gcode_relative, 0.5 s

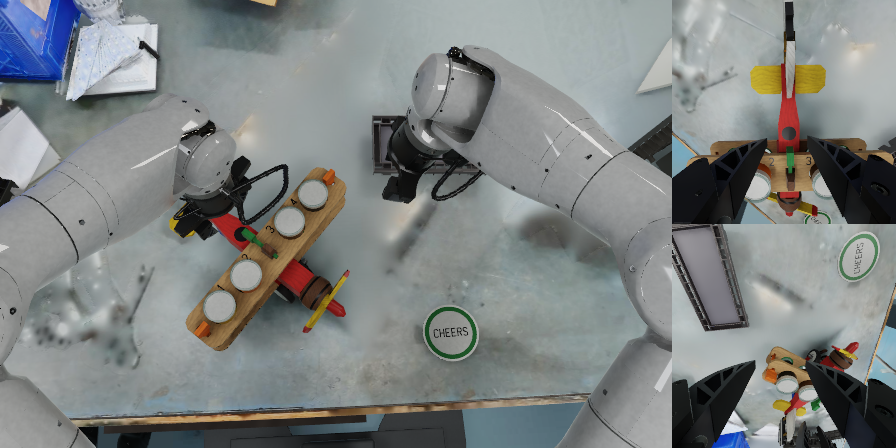R 490 -92 237, 5 24 -97, -98 17 -1, 63. L 448 171 188, 2 2 -100, 76 -65 0, 59. Camera 120 6 1026, 34 -2 -94, -5 -100 0

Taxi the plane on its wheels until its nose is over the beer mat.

T1 G91 G1 X0.0 Y0.0 Z0.0 A0.0 B0.0 C0.0 S63.9
T2 G91 G1 X-0.8 Y-4.9 Z-6.2 A-0.4 B0.5 C0.2 S59.7
